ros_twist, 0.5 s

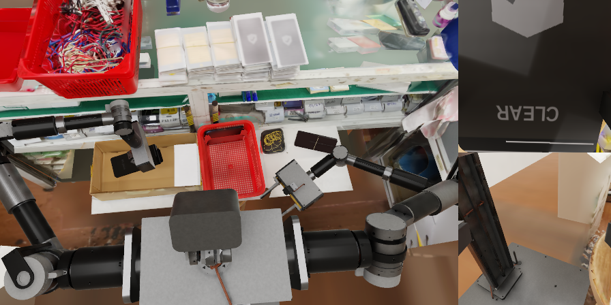R 171 -182 173, -50 82 -27, 86 50 -9, 81. L 388 242 153, 9 0 -100, 96 28 8, 70. Camera -33 -34 1250, 36 -2 -93, -7 -100 -1

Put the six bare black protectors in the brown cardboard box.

right_twist: {linear: {x: 0.000, y: 0.000, z: 0.000}, angular: {x: 0.00, y: 0.00, z: 0.00}}
right_gripper: {position: 0.082}
left_twist: {linear: {x: -0.011, y: 0.028, z: -0.002}, angular: {x: 0.01, y: 0.00, z: -0.12}}
left_gripper: {position: 0.030}
